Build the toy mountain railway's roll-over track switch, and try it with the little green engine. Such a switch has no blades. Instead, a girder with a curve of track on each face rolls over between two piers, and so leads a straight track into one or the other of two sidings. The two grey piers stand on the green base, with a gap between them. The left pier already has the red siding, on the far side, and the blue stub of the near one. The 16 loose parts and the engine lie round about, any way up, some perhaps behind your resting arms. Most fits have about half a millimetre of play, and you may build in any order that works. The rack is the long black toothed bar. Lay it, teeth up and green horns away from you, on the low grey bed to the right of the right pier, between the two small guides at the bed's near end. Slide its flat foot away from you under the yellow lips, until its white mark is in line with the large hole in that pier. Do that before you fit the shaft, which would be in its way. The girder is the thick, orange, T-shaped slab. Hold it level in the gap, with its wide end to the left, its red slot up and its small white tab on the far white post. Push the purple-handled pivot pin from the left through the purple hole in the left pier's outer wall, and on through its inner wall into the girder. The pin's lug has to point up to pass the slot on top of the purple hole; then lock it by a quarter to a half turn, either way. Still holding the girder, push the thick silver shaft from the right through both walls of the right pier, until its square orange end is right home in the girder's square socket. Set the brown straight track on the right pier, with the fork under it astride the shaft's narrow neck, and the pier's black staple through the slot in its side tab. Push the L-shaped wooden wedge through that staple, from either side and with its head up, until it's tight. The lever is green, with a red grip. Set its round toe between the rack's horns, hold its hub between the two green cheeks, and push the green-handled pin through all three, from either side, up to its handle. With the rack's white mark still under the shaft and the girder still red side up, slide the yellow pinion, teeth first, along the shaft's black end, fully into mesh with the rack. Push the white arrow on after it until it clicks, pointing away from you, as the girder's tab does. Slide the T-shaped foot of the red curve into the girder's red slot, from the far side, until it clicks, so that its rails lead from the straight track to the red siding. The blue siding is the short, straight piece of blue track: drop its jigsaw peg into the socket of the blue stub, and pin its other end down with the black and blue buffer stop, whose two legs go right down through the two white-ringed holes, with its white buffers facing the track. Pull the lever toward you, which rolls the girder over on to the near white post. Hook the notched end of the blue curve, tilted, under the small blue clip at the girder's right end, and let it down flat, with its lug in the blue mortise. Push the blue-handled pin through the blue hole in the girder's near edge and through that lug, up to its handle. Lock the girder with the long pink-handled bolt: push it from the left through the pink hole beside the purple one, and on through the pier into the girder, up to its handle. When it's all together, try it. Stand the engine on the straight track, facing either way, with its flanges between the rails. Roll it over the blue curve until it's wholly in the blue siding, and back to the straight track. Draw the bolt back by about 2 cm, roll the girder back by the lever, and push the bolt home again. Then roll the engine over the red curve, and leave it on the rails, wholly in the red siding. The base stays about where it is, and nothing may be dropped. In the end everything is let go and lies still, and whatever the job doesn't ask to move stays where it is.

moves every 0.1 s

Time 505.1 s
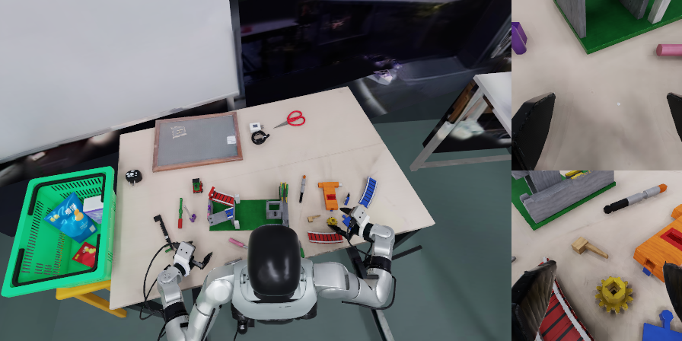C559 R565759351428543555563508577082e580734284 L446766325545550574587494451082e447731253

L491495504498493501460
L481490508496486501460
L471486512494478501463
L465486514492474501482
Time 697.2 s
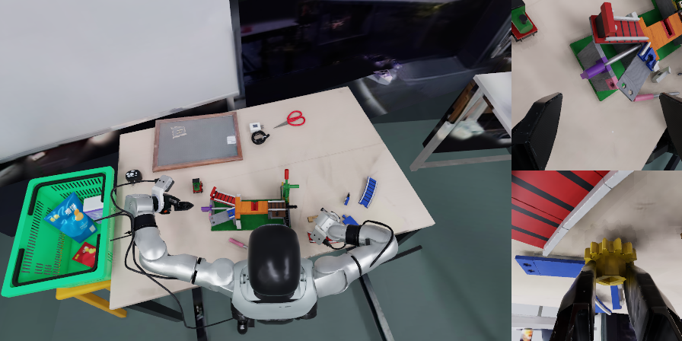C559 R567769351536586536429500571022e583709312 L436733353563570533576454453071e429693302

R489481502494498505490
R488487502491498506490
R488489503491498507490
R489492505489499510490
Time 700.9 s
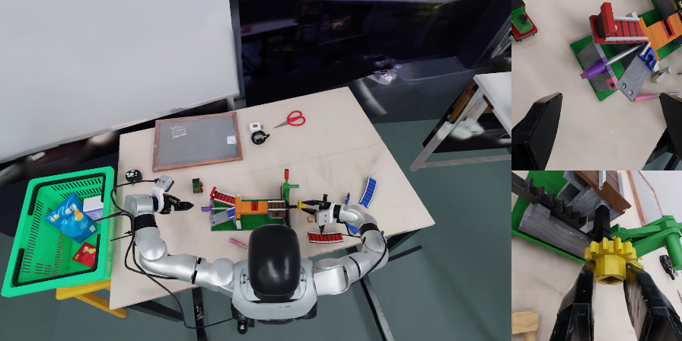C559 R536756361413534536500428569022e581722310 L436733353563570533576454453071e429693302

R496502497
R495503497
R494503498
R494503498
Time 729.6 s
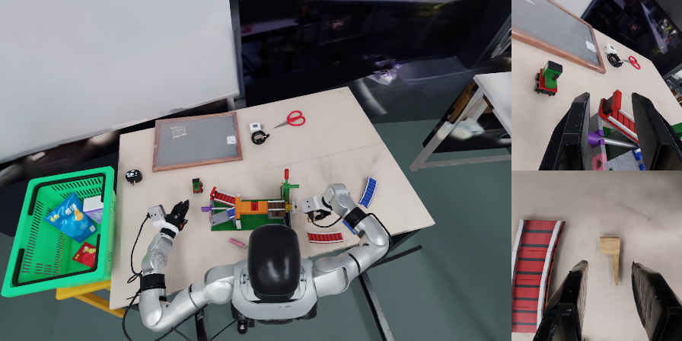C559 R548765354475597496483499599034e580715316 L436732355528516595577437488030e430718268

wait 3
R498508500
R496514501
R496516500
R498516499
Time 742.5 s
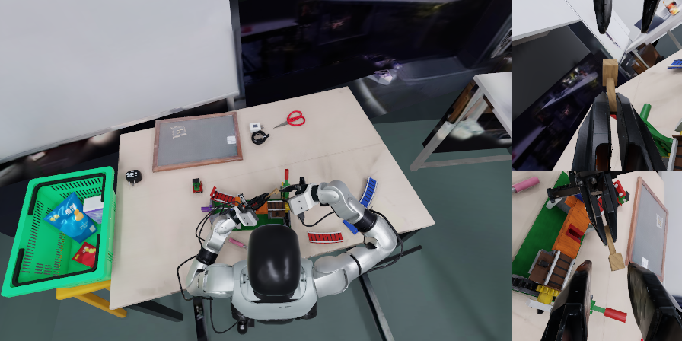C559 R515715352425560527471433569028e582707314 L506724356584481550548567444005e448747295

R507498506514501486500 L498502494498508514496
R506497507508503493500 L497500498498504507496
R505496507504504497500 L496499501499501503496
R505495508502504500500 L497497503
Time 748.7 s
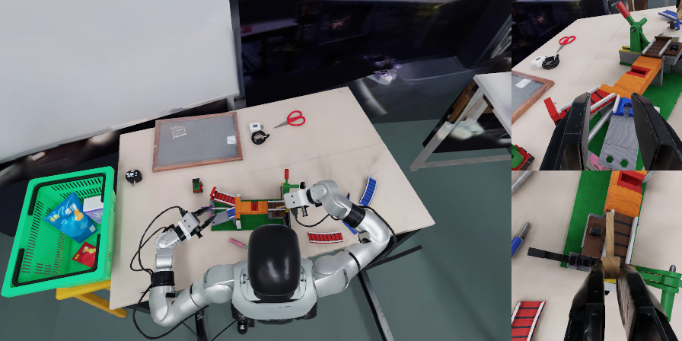C559 R523739353447584511481476595011e579708319 L456735345574517565562520424029e432727271

R516522498483513497490 L440497484486486489500
R511516499488510498490 L446495485489487490500
R507512499491508498490 L458493489494491492500
R506511499492507499490 L467493492496493494500
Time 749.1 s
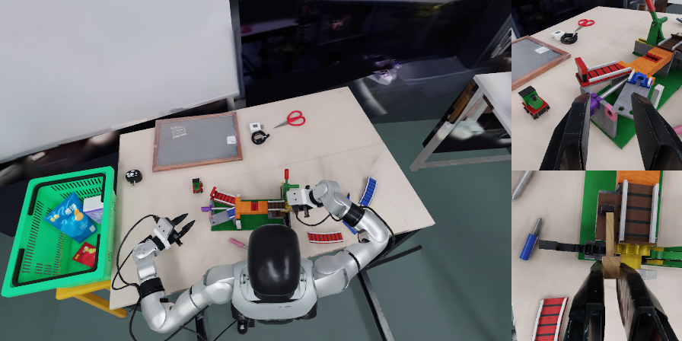C559 R526745352450587504492491599011e579710319 L440734340567517572573503431029e431723267

R505510499493507499490 L480495495498495497500
R505510500494506499490 L490497497499497499500
R500510501496505499490 L495498499
R497512501497503499490 L496498500
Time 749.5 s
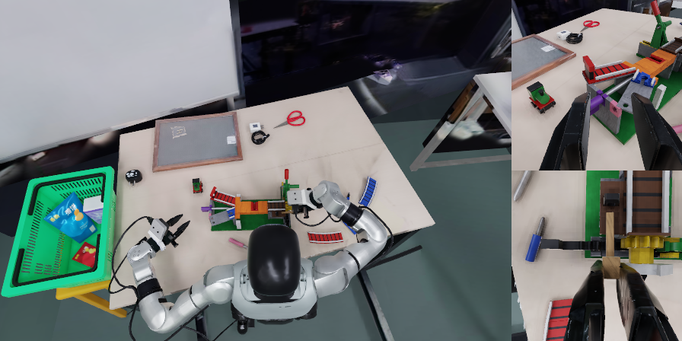C559 R527749352451587500497499600011e578711319 L437733339566517573574502433029e431722267

R497508501 L496499500
R500503502 L496499499
R502500502 L497499500
R501500502
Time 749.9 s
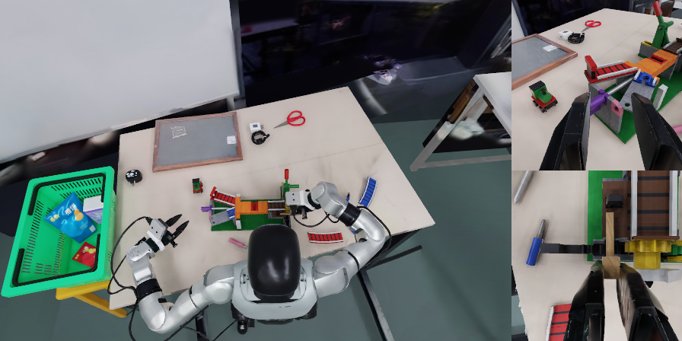C559 R526751351451587499498500600011e577712320 L437733339565517574575501434029e431722267

R501499502
R501499502
R501499502
R501499502
R501499502
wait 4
R499501499501503500490
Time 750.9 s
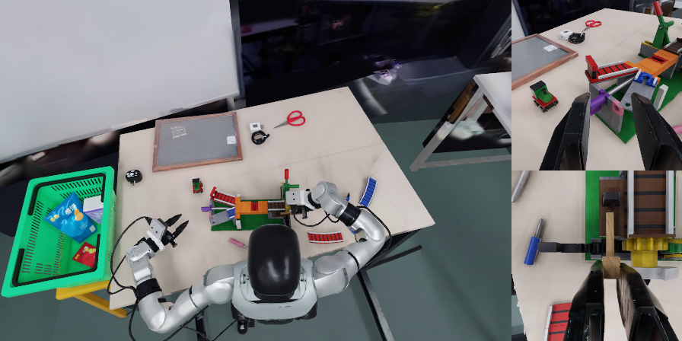C559 R526750352452588500499499600012e577712320 L437733340565517574575501434029e431722267

R499501499501507500490
R498502496500509500490
R497502494499509501490
R497503494499509501490
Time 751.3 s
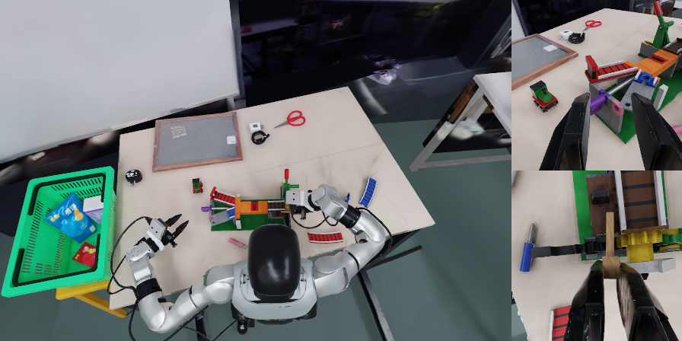C559 R527751353453588507510498600012e578713319 L437733340565517574575501434029e431722267

R496503494499508501490
R496503495499507501490
R496502495499506501490
R495502495499503500490
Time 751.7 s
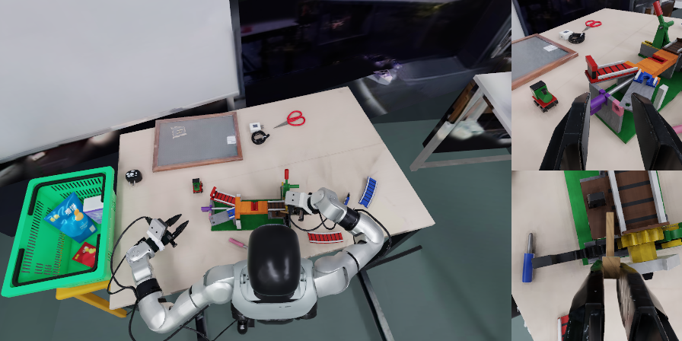C559 R526752352453588512520498598012e577715319 L437733340565517574575501434029e431722267

R494501495
R495501495
R495501495
R496501494
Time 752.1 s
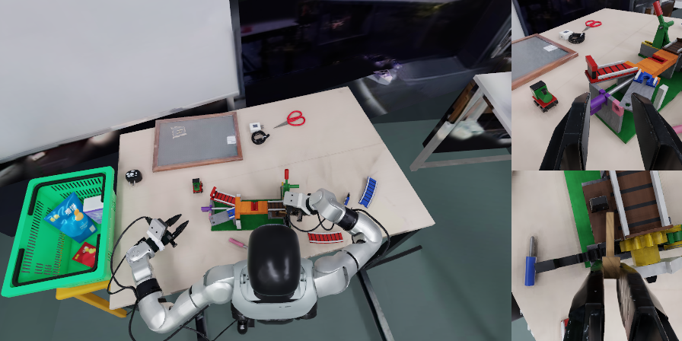C559 R525752352454588512521498598012e577715320 L437733340565517574575501434029e431722267

R497501493
R497501494499498501490
R498501495499497501490
R498501498499494500490
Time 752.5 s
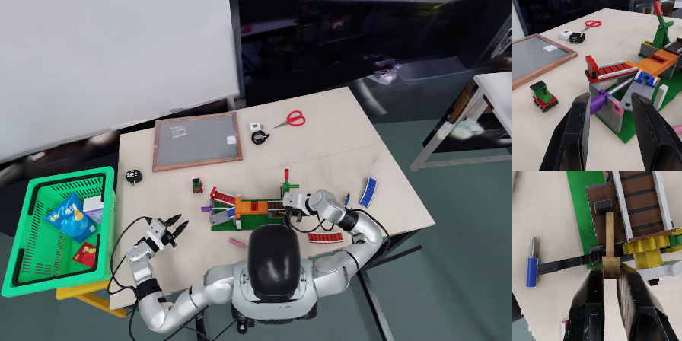C559 R524751351453587511519498598012e577715320 L437733340565517574575501434029e431722267

R498502499499492500490
R498503502499492500490
R498502503499492500490
R499502503499492499490
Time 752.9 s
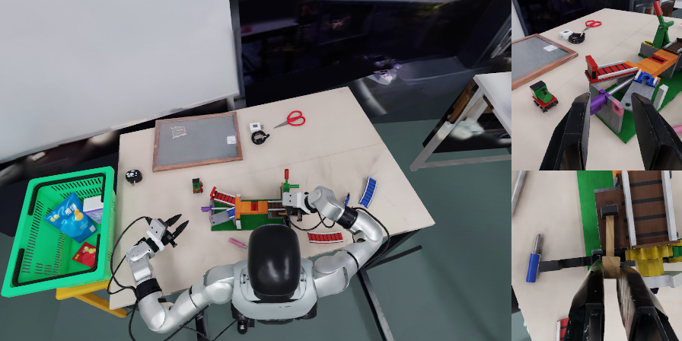C559 R523751351452587505509499600012e576714321 L437733340565517574575501434029e431722267

R500502503500492499490
R500502503500492499490
R500501503500492500490
R500501502500495500490
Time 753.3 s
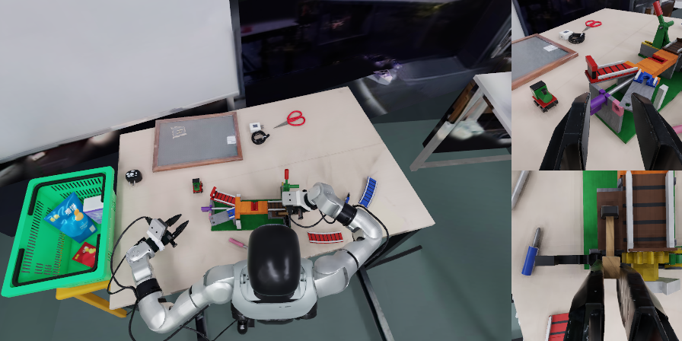C559 R523751352452588501501499600012e576713321 L437733340565517574575501434029e431722267

hold
hold
hold
R498501500
R496501500
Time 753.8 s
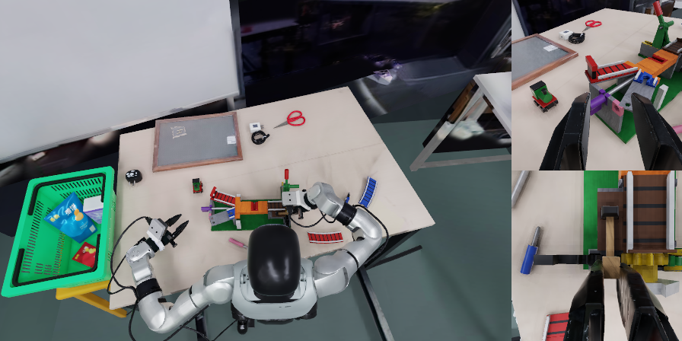C559 R523752352452587500499499600012e576713322 L437733340565517574575501434029e431722267

R494501500
R492500500
R490500500
R490500500
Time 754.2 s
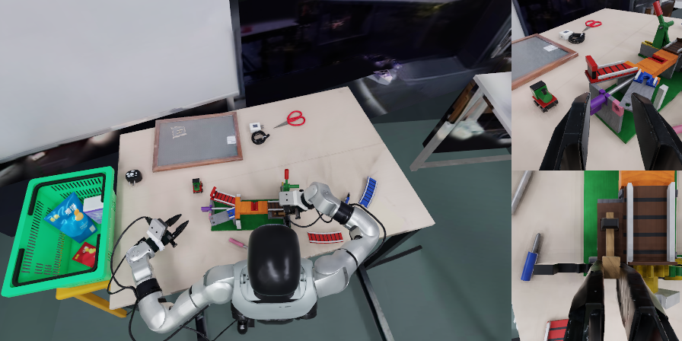C559 R520752352452588500499500600012e574713323 L437733340565517574575501434029e431722267

R493500500
R494500500
R493500499501499501490
R491500499
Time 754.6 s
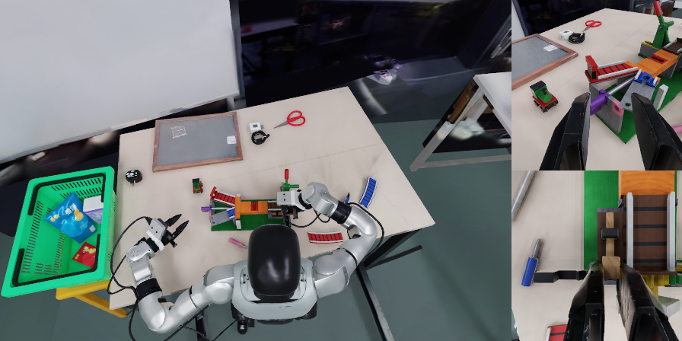C559 R519752352452588500499500600012e573713324 L437733340565517574575501434029e431722267

R491499499
R493500499
R495500499
R496499499
